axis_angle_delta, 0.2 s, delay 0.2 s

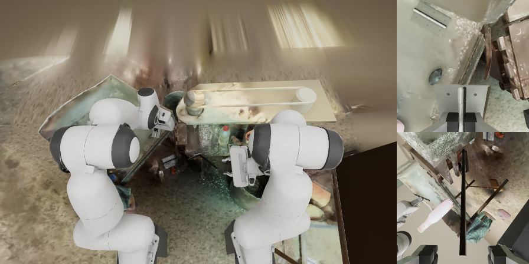R 295 -156 121, 14 94 -31, -72 -12 -69, 45. L 517 187 131, -7 1 -100, -26 -97 1, 5. Camera -95 -15 1143, 50 -2 -86, -4 -100 0

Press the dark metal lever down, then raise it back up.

right position: 0.0 0.0 0.0; gripper: 4.5
left position: -4.8 -5.0 -2.7; rotation: -0.28 -0.93 -0.25 20.4; gripper: 0.0
